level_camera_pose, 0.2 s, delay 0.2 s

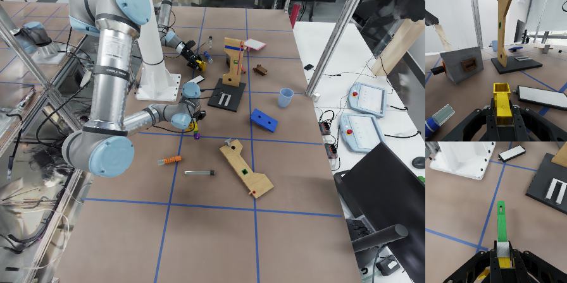R -104 929 791, -5 97 25, 98 -1 21, 27. L -76 980 1337, 72 49 -49, -56 0 -83, 33. Camera 1008, 0 82 58, 100 0 0
R474732448495597525598499521027 L481745584572549451444500417033

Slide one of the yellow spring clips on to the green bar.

R474732448495597525598499521000 L481733584572549451444500417000
